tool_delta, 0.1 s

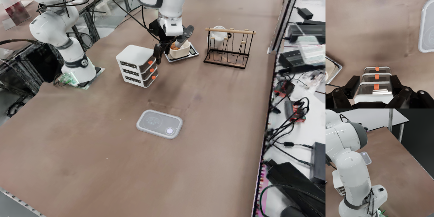R -65 536 779, -24 96 14, -51 0 -86, 63. Camera 708, -9 75 65, 99 12 0

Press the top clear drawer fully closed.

done
